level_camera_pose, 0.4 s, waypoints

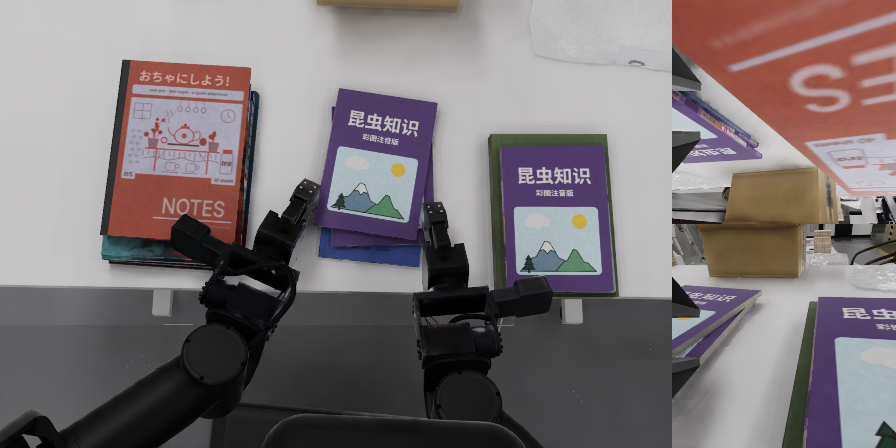R 135 1111 255, -7 50 86, 5 87 -49, 31. L -41 1112 287, 37 49 79, 21 -87 45, 31. Camera 1152, 0 98 22, 100 0 0
R534778314493550586505587451031 L490778322537549579521413545031

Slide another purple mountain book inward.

R532778312491550586505587451031 L492778319536550579521413545032
